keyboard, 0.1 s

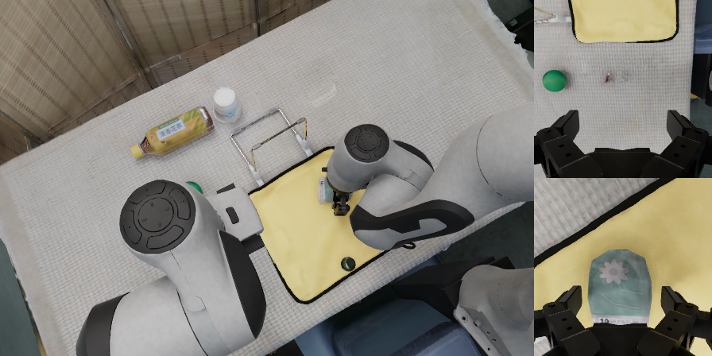R 165 985 234, 0 100 0, 0 0 -100, 78. L -88 701 61, 3 100 -1, 45 -2 -89, 85. Camera 1018, 0 97 26, 100 0 0

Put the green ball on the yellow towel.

R> r3 x1 L> a1 f2 w2
